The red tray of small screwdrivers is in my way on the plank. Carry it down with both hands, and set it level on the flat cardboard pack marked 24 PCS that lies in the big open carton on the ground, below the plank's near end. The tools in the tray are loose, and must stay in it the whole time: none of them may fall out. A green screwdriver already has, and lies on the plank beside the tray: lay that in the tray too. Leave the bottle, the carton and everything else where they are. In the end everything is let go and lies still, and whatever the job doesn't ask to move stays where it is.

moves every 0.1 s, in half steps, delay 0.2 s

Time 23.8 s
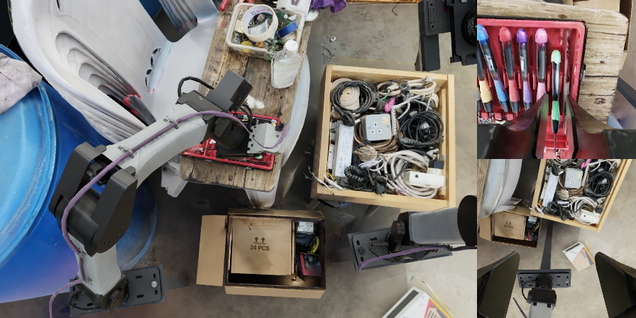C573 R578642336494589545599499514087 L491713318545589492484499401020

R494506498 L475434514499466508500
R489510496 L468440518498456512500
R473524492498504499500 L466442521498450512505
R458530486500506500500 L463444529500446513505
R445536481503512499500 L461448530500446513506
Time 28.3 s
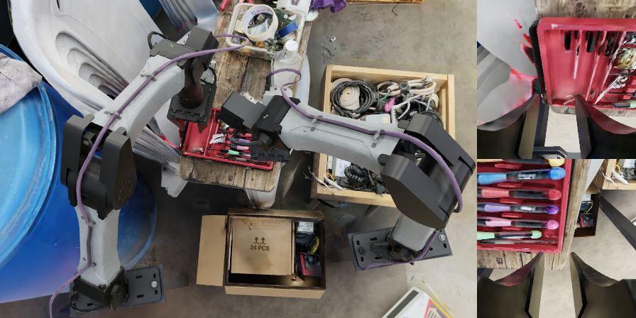C573 R507709316505596529599499489029 L460710335494600504597506479041

R516514502502504490500 L481502499
R518512503502504490500 L481502499
R516512502502504490500 L481502499
R516512502502504490500 L483500500
R516512502502504490500 L483500500
R518512503502504490500 L483500500
R518512503502504490500 L485500499
R517510500501504492500 L485500499
R515508499501504492500 L487500500
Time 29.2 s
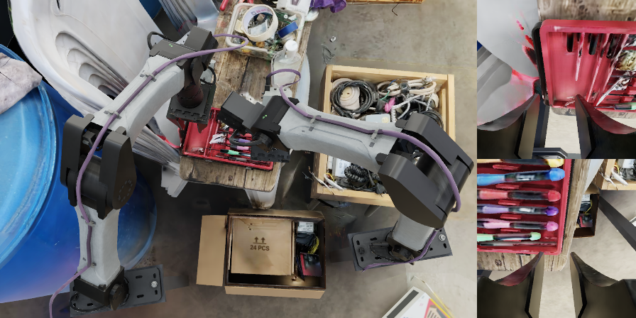C573 R507709316505596529599498489029 L460711335494600504597507479041

R515508499501504492500 L487500500
R515508499501504492500 L488500498
R515508499501504492500 L491500496
R515508499501504492500 L491500496
R513506499500502494500 L491500496
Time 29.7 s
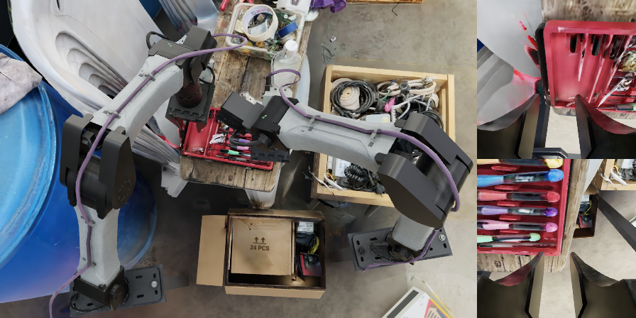C573 R507710316506596529599497488029 L459711335493600504598507479041

R511504498 L491500496
R510504495 L491500496
R510504495 L491500496
R510502495 L491500496
R508502495 L493500497
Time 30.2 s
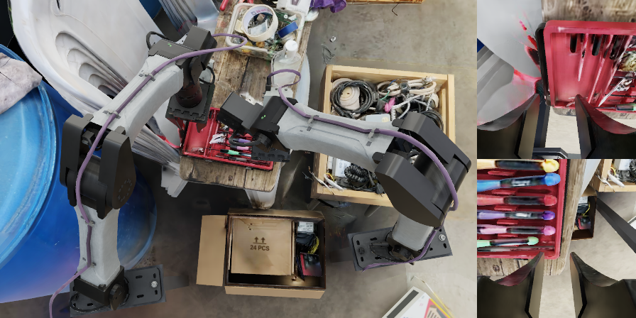C573 R508710316508595530599496487029 L459711335493600504598507479041

R508502497 L495500496
R508502497 L498500495
R508502497 L498500495
R508502497 L498500495
R507506498 L496504494
R506512500 L493512495
R506524502 L493524495
R505532504 L492532499
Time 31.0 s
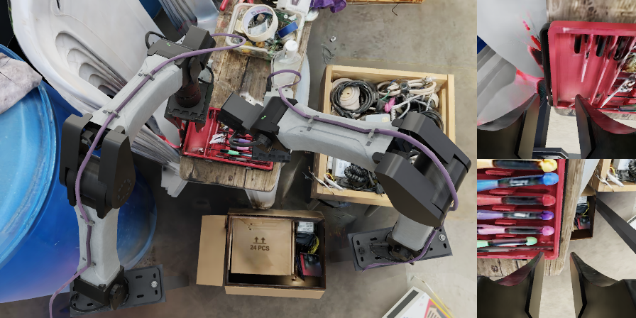C573 R508711316508595530599495487029 L458711335492600504598508480041

R500530506500496500500 L496530505
R494526511 L502530511
R491522512503496503500 L505528515508500497500
R491524512503498503500 L505530515508500497500
R494526511 L505526515508500497500
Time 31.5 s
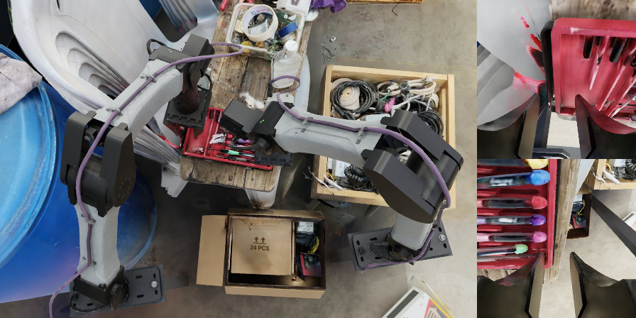C573 R510715315511595528599492487029 L456716333491600500597509480041

R494530511 L505526515505500498500
R494534511 L504528512
R494532511 L502526511
R494528511 L504526512
R495526509 L504526512
R495524509 L504526512
R495522509 L504524512
R495520509 L504524512
R495520509503496503471 L504524512505500498460
R493518508503496503471 L504524512505500498460
R502516507503498499485 L500522511504500500477
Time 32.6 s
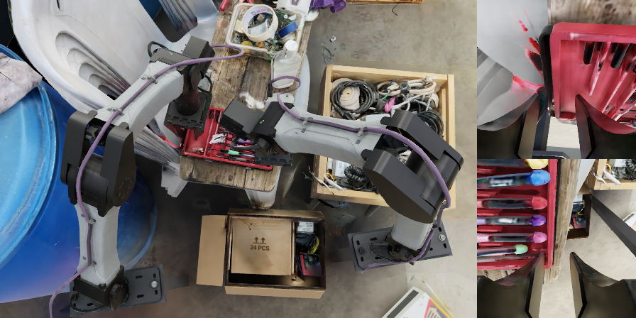C573 R509716315510595528599493487022 L457717333491600501598509480032

R509516505501498496493 L503522510503500499493
R509516505501498496493 L503520508503502499493
R509516505501498496493 L503520508503502499493
R509516505 L503522510
R507516505 L503522510
R507516505 L503520510
R507516505 L503520510
R500500500500500500493 L500500500500500500493
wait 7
R502496501 L502498501
R504492501 L504492501
R508480501 L510482502
R513470500 L515472501
R521456495 L522456493
R528442489 L526444488
R538430474500494500493 L531434469501496498493
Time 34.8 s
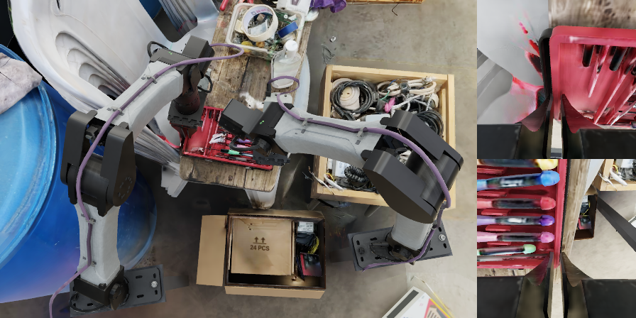C573 R508716316508595529599495487008 L457717333491600501598509481008

R543424461500492500493 L535428453
R539428446502488501493 L530426432504494500493
R535434436501486503493 L523428417507492503493
R525448445501488503493 L514440428507494503493
R523462445501488503493 L513454430507494503493
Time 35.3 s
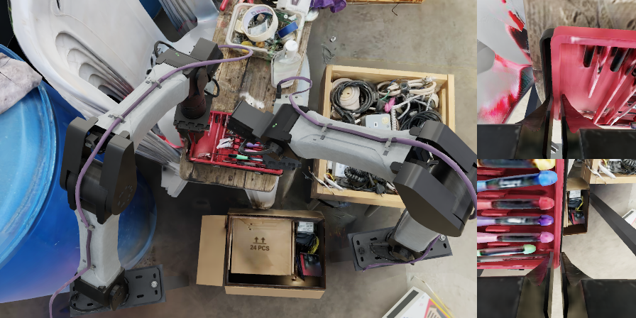C573 R514708310509596528599494488007 L462711326492600498599507485008

R520470441502488501493 L511464425508494501493
R520474431502486501493 L512468412508492501493
R520472429503486503493 L512466411508492501493
R524474430503486503493 L515470414509492499493
R524478432504486501493 L515474414509492499493
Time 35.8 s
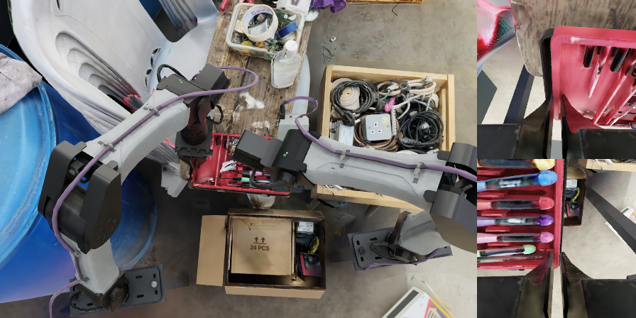C573 R517705297507596528600494495007 L464708309491600497599509492008

R519478449502488501493 L511476436510494497493
R519478449502488501493 L513478437510494497493
R522478446503488499493 L515480431510494497493
R525480434503486499493 L519480415510492497493
R522478448502488501493 L516480434508494495493
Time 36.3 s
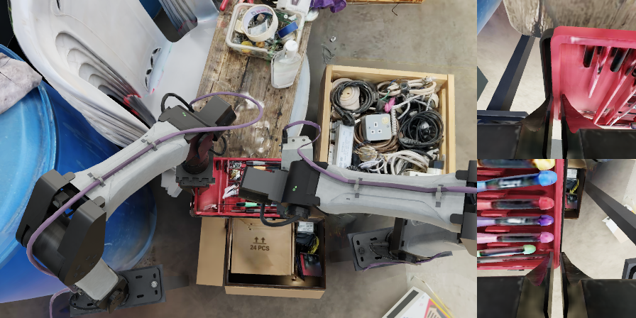C573 R519705285504596528600495501007 L465707293490599496599510498008

R523480451504488501493 L516482435508494495493
R522482448504488501493 L517484432508494495493
R522482436502486501493 L517486415508492495493
R520482452502488501493 L514484435507494494493
R519490454502488501493 L515494437507492494493
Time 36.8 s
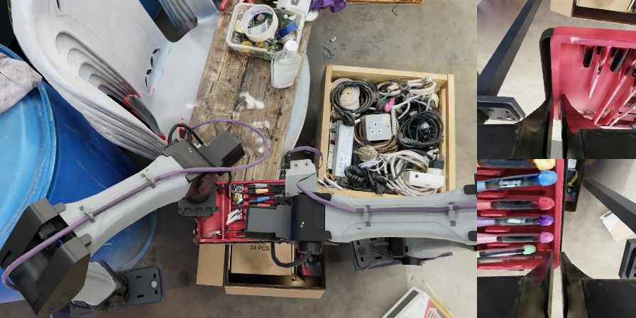C573 R521705272503596529600495507007 L467707278489599497599511503008

R521500450502488501493 L516504434507492494493
R520502448502488501493 L516506429505492493493
R517518449499488502493 L513520430505492493493
R513534454499488502493 L509534435504492495493
R510534463499490502493 L506532449504494495493
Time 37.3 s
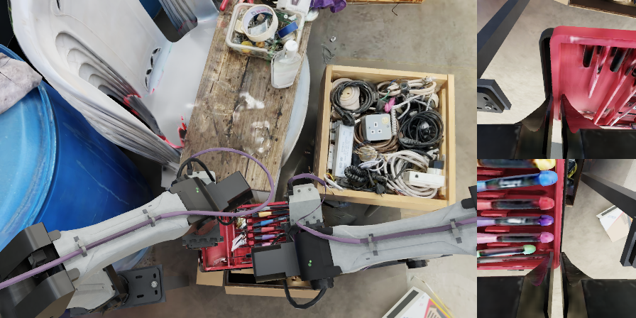C573 R524707261501595530599495513007 L469709264490599498599511509008

R507546471500492500493 L504544461503496497493
R506558479498494499493 L503556469
R507562481 L504560474
R507570488 L504570482
R507574492 L504574489
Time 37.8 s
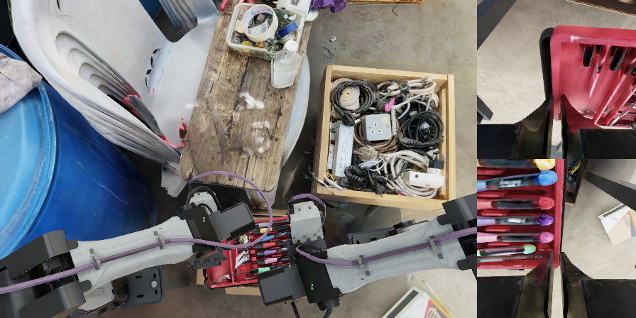C573 R525717255499595531598496517007 L470719256491600499599509513008

R507584494 L503584493
R505558493 L503558493
R505558493 L501558492
R505564493 L501564492
R504582495 L501582492
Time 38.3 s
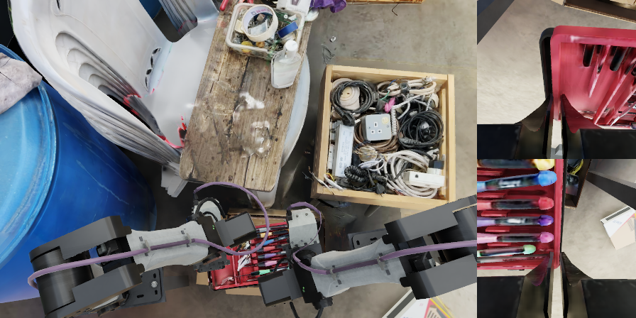C573 R525732254499595531598495517007 L471734255491600499599509514008

R504562495 L501560492
R506560496 L502560494
R508566495 L504564495
R508582495 L504582495
R507560494 L504560495
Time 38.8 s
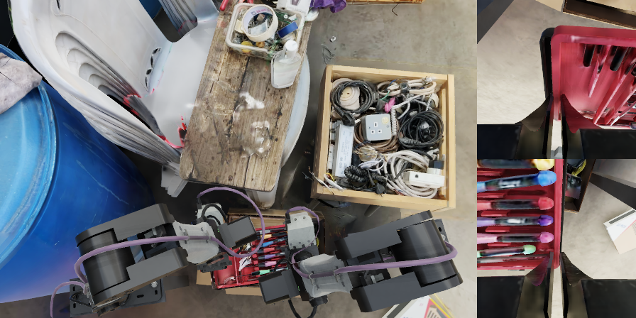C573 R526746254499595531599495517007 L471748255491600499599509514008

R511558493498498499493 L507558498
R515564493 L511562500501508498493
R517582494 L514580503501508498493
R514560492 L510558502500508500493
R514558492499500497494 L510556502500510500493
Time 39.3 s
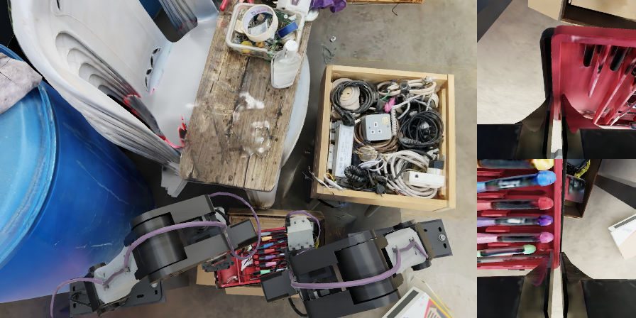C573 R526761254499595531599496516007 L472763255492600499599509514008

R516564491497502497494 L511560504500510500493
R518582492 L515580506500512500493
R515560493 L511558504500510500493
R512558490496502499494 L512556507500512500493
R513562488496504500494 L516560508502514501493
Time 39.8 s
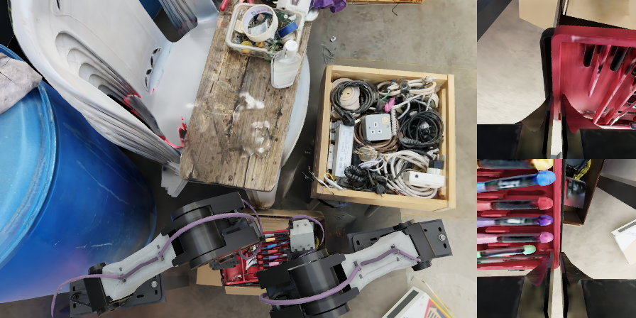C573 R529776254500595532599496513007 L474778256492600499599509512008

R518580487496506500494 L517578511502518501493
R513560488 L514558508500516500493
R509558486496504500494 L510556508500514500493
R508564486496504500494 L512562509500516500493
R512582485496506500494 L512580507499518502493
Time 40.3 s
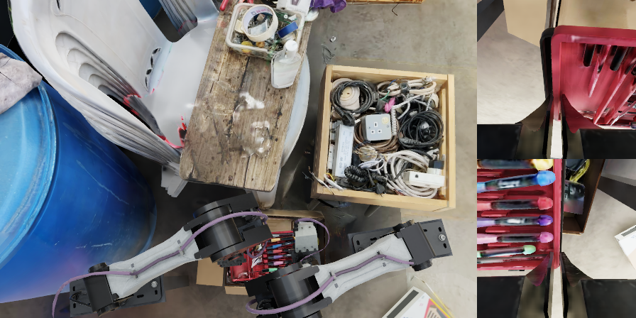C573 R532790254501595532599495510007 L477792258492600500599508508008

R511558489496504499494 L512556507500516500493
R508556490 L509554505500516500493
R504562489496504500494 L508558507500516500493
R508574490494504500494 L509570505499516502493
R510568491 L511566506499514502493
